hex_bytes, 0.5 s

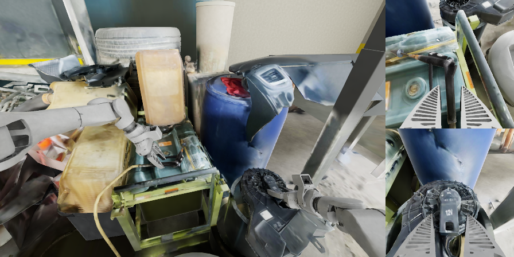R 418 669 468, -6 70 71, 100 0 9, 74. L -151 567 559, 42 90 8, 2 8 -100, 45. Base. Camera 1221, 0 55 84, 100 -1 0

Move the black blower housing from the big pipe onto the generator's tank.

7D27FA82E8008008006137BD84987B7E07FC7F19EA800800800
